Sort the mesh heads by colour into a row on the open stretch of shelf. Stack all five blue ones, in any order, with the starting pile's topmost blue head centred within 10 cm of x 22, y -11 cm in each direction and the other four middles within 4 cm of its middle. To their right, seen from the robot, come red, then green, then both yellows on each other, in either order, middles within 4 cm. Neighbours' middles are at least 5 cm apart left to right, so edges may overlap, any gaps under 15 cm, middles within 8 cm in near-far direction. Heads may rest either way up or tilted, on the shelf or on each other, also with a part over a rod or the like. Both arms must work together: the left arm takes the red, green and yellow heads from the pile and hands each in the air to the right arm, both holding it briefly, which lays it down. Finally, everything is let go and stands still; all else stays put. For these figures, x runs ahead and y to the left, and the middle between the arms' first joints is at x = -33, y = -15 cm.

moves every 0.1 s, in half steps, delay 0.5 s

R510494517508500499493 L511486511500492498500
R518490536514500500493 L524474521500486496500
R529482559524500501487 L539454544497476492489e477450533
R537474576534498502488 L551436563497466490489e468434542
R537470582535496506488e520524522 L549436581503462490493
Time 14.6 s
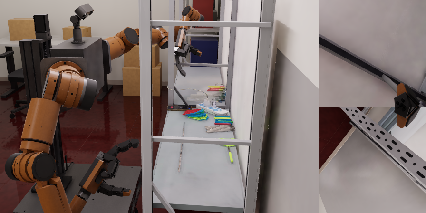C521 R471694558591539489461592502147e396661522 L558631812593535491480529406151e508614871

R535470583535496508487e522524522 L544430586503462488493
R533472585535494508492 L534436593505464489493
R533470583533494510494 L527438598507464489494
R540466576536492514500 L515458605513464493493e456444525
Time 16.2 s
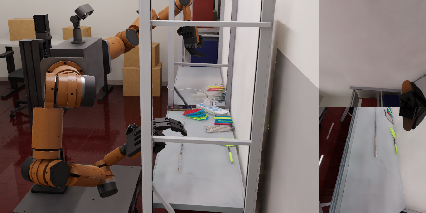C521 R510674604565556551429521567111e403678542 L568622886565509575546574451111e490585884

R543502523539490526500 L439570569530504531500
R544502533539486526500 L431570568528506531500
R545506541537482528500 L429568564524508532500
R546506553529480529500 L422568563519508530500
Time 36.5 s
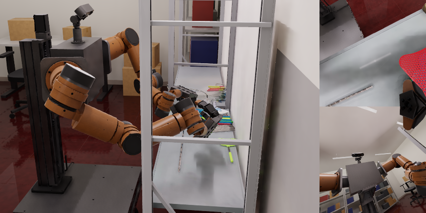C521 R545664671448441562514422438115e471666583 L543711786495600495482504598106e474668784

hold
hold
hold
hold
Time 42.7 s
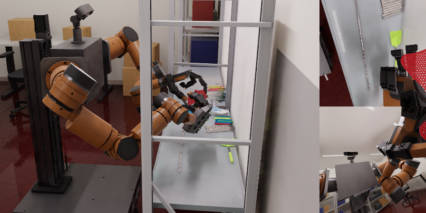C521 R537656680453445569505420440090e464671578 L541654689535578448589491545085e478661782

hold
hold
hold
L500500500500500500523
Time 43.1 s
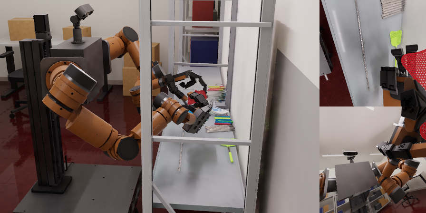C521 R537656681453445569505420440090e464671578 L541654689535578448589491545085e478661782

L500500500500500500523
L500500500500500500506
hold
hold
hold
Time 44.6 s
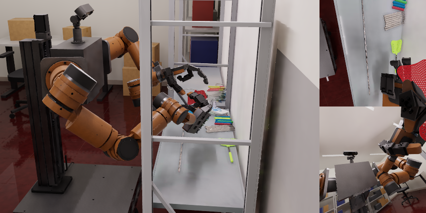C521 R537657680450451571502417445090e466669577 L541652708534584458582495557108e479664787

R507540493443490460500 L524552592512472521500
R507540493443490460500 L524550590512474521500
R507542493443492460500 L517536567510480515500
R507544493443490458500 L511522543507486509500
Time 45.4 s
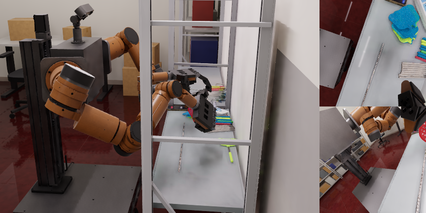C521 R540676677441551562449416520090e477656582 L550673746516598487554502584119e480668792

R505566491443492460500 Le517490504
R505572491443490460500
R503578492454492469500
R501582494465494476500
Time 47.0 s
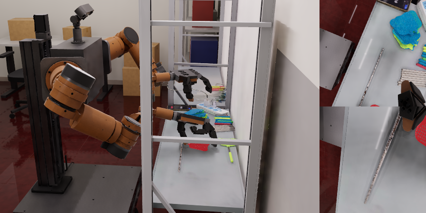C521 R544711672490598484413499550113e468660602 L551674748515598488552502585119e483666793

hold
hold
L503506506e496504502
L510522521501496506500e485516506
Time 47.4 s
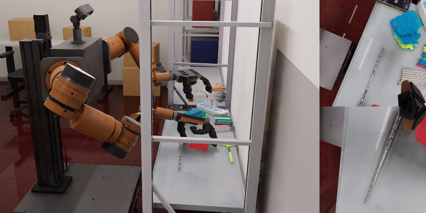C521 R544711672490598484413499550112e468660602 L551674748515598488552503585119e483667793

L519544544501490512500e471528509
L523560568504484514500e461536514
L526570588507482513500e458538517
L521572600509482513500e456538521
L515568603511482513500e460532518
L510556587511484511500e468524516
L502534556507490507500e481514510
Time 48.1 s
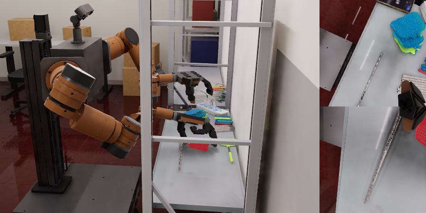C521 R544711672489598484413499550112e468660602 L555682757510599490546504589119e478671796

L498514520e492506505
L500502504
hold
hold
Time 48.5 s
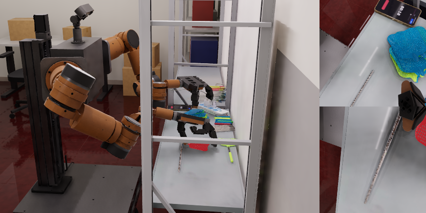C521 R544711672489598484413499550112e468660602 L559696778502600499534500594119e470678799

hold
R500482500 L494500503505500510520
R500464500 L490500505510502517520
R495438489504506498500 L487500505517502528505
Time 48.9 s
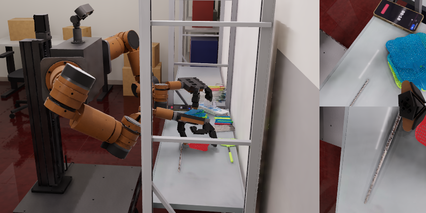C521 R544711672489598484413499550112e468659601 L559698781500600500533500594119e469678799

R489418475506510495500 L479500508524500540500
R479426456511518493500 L479498506523500542500e543462467
R469438441515524488500 L479498508525502544500e547458473
R469450439513524489500 L481496510527502543500
R471456441513524491500 L479500508525500544500
R477470458509516493500e487518489 L479518514520500536500
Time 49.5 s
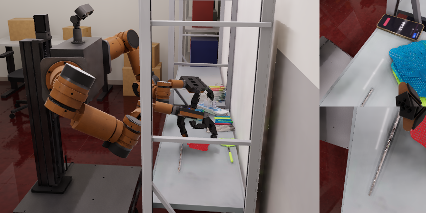C521 R543698668491598485416500554112e470659599 L555698783477596515534494594139e473674794

R485480475506510495500e489514495 L482536520515502529500
R493492489504506498500 L488536517508502515500e511500511
L493528511e508508521
L495522509
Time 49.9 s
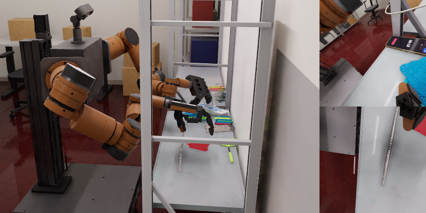C521 R536686655498600497428500569112e470661595 L550699786445577534539487591138e480667788

L493520507
L492510497
L493502489
L492500483
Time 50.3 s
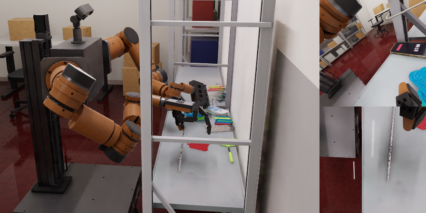C521 R534683651500600500431500572112e468663594 L547706789437567539541487590138e481665786

L490498481
L490498483e510488495
L490498483e512488497
L494496485
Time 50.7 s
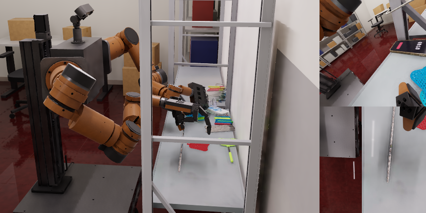C521 R534683651500600500431500572112e468663594 L545708789437567539541486590139e481665787

L495498487
L497500492
Re508494497
Re508492497 L506486501
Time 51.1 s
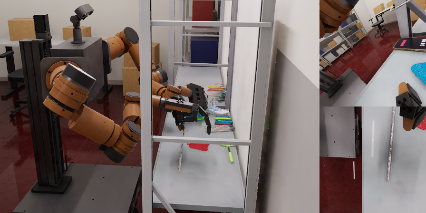C521 R534683651500600500431500572112e468663594 L543708785437567539541486590138e481664785

L512470503
L523460491493498487500
L532456482485498475500
L527472485480500464488e512518539
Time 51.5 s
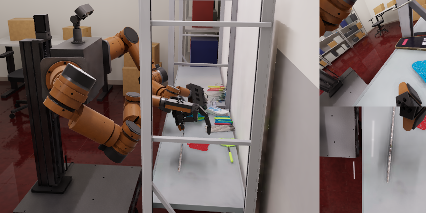C521 R534684652500600500431500573112e468662594 L542708783437567539541486590138e481662784

L521490488473500455488e502536556
L519496490473502455492
L515500490473500457492
L513500493475500458492
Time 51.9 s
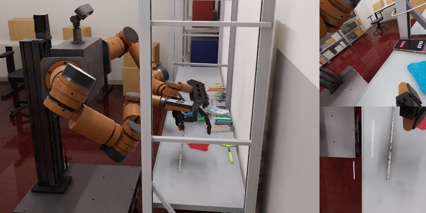C521 R534683652500600500431500572112e469662594 L547700781443575534539488591138e483663787

L513500495475500458493
L510502497483500470500
L504504500490500481500
L502500498495500490500
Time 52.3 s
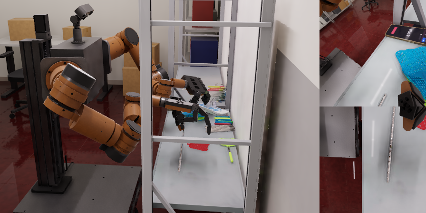C521 R534683651500600500431500572112e469662594 L552698778475596514536495593118e481670797

hold
hold
hold
hold
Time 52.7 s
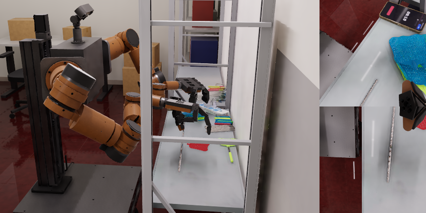C521 R534683651500600500431500572112e469662594 L555697776500600499535501594111e478675804

L489504511509504507495
L478508520516510514495
L465514534526516521500
L453520545535520528500
L464536536524514521500
L477552525513508513500
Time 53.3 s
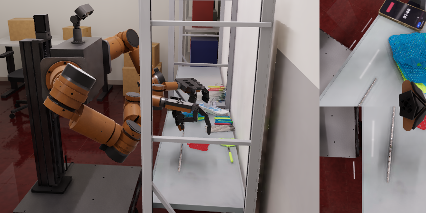C521 R534683651500600500431500572112e469662594 L553698778498600503536498593106e477676806

L488542515507504505500
L497526506
L498512502
hold
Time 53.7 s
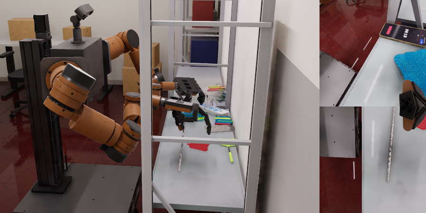C521 R534683651500600500431500572112e469662594 L544705786481595526549486586106e476678812

L500500500502504500500
L502500500504506498500
L502500502504504496493
L502500500504504498493
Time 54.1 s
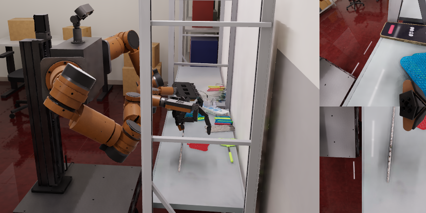C521 R534683651500600500431500572112e469662594 L543709787480594528550485585106e474680815

L502500500502502500486
L500500500500502500486
hold
hold
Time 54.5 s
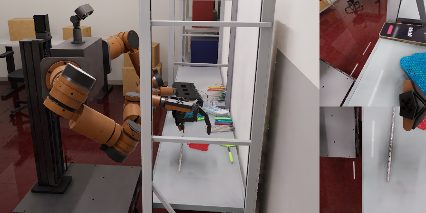C521 R534683651500600500431500572112e469662594 L544709787483594530552483583099e474680816

hold
hold
hold
hold
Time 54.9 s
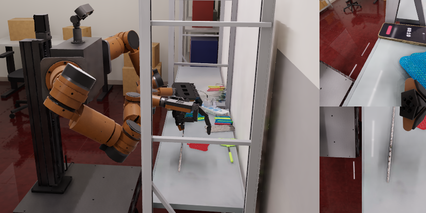C521 R534683651500600500431500572112e469662594 L544709787483594531553482583085e474680817

hold
L500490500
L500480500
L502472500
L502468500
L500482498
L500496498
hold
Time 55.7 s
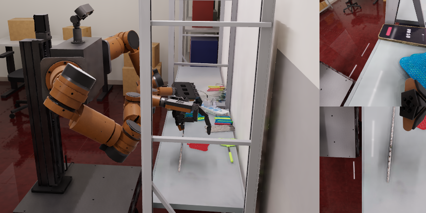C521 R534683651500600500431500572112e469662594 L544707787483594531554482582085e475680817

hold
L502506502496496504523
L504512502491494509523
L502520502493496507505
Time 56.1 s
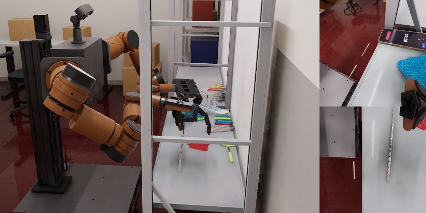C521 R534683651500600500431500572112e469662594 L544703787483594531554482582084e476679816

L498526504
L496522504
L498516502
L498508500
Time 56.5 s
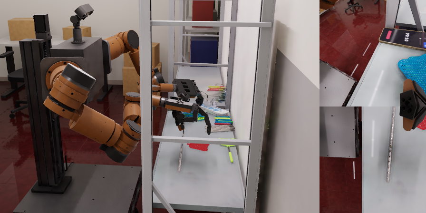C521 R534683651500600500431500572112e469662594 L544705787479594527552487584108e476679816

hold
L502500500502502498500
L504500500504506496500
L502500500504506498493
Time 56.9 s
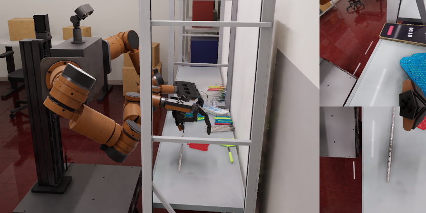C521 R534683651500600500431500572112e469662594 L544709788478594526552488585106e475680817

L500500500502504498493
L500500500500502498482
L502500500500500500482
hold
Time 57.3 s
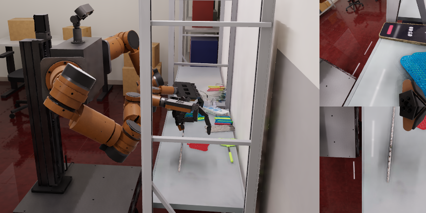C521 R534683651500600500431500572112e469662594 L544710788480594528553487584106e475680817

hold
hold
hold
hold
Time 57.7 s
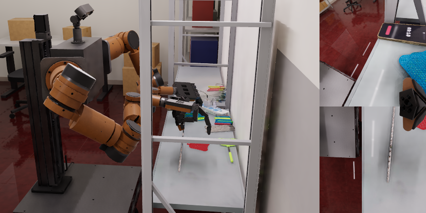C521 R534683651500600500431500572112e469662594 L544710788481594529554486583080e475680818

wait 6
L498492500502502500500
L498482500
L500472500
L500468500
L500482500
L500496500
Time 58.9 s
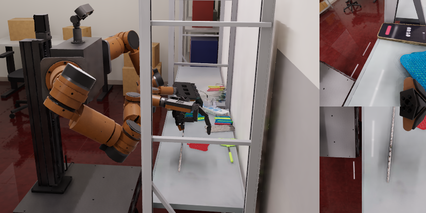C521 R534683651500600500431500572112e469662594 L544709788481594529555485582082e475680818

hold
hold
L494496485500494500500
L487492469500486500500
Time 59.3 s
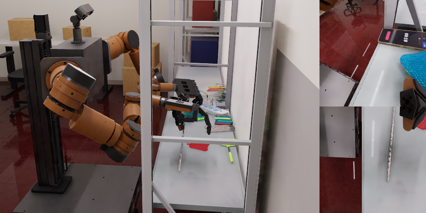C521 R534683651500600500431500572112e469662594 L544704788482594530555485582081e476679817

L479490436500488500500
L474490408500492500500
L477494398500504500500
L478496394502516502500
L485498399504524502500
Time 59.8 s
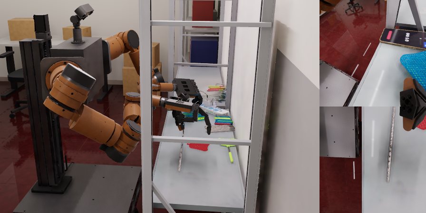C521 R534683651500600500431500572112e469662594 L543703785480594529551485585081e475678810

L493498402504532502500
L501498413506538503500e511486489
L509500421508544503500e523490506
L516498430510546501500
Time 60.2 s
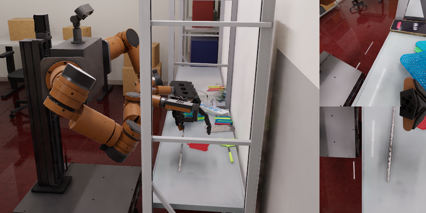C521 R534683651500600500431500572112e469662594 L537702764480593530553484583082e472673794

L517498438510546503500
L520498440509546505500
L520500442508546503500
L522504439510548503500
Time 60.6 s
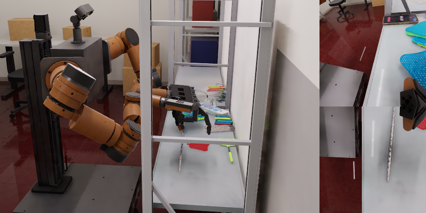C521 R534683651500600500431500572112e469662594 L538702743489591540575482563082e473670790

L521506437510546503500e547482527
L517520438506536501500
L515532438506530501500
L508534459504516502500
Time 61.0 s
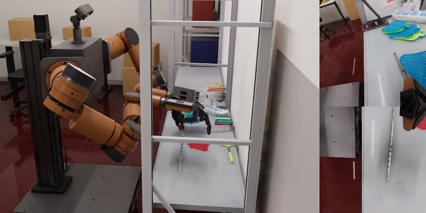C521 R534683651500600500431500572112e469662594 L542702729503587549593480530081e479669794

L504528477
L501514490
hold
L496500500500500500527
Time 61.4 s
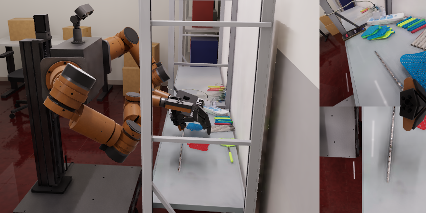C521 R534683651500600500431500572112e469662594 L545707715517584551598482499082e485667797

L494500501500500500527
L496500500500500500507
hold
hold
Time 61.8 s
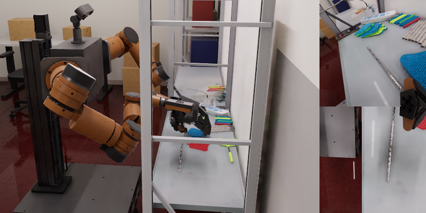C521 R534683651500600500431500572112e469662594 L546710712517584551598482498091e484666796

hold
L500482502
L500462504
L505450532494488501500
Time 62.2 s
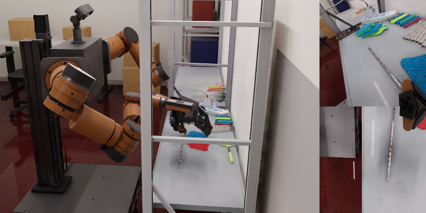C521 R534683651500600500431500572112e469662594 L545709712517584551598482497108e485666796

L509442561490478499500
L509458563490480499500
L510472557490482501500
L505486532496492500500
L501498506
hold
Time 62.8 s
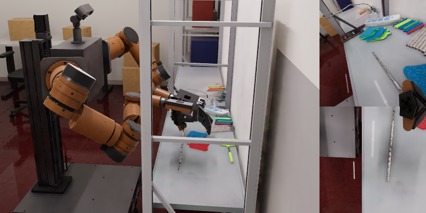C521 R534683651500600500431500572112e469662594 L546699719513586549598481507108e486666798

hold
hold
L501500506496496500500e496504498
L507498523488484503500e482516502
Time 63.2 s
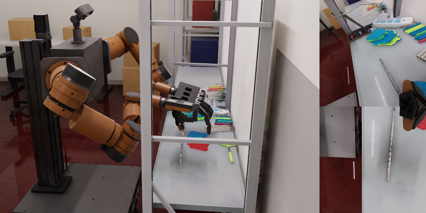C521 R534683651500600500431500572112e469662594 L547696727509588547597482515108e487667802

L516498551481470506500e469528507
L521502580475460507500e459536513
L526506610473450507500e450542520
L527510636474442505500e446540518
L520514649478442500500e448536522
L510514646484448498500e452532521
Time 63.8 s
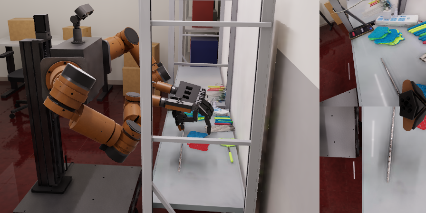C521 R534683651500600500431500572112e469662594 L549695733502592539595486528108e483671803

L501512623492458499500e464522516
L498508575496474500500e479512508
L499504526498492500500e492504503
hold
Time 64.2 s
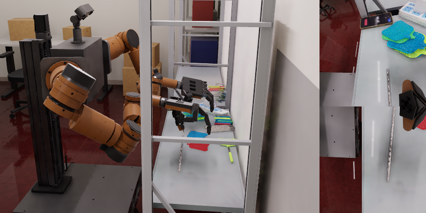C521 R534683651500600500431500572112e469662594 L555696761488598517575498567108e474678806

hold
hold
hold
L496504515508500503500
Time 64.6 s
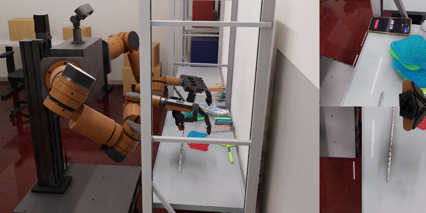C521 R534683651500600500431500572112e469662594 L555698778486598510559500581108e468682809

L489508529519500506500
L481518550529502511500
L475528567538504516500
L483540544523502510500
L492550519
L495536511
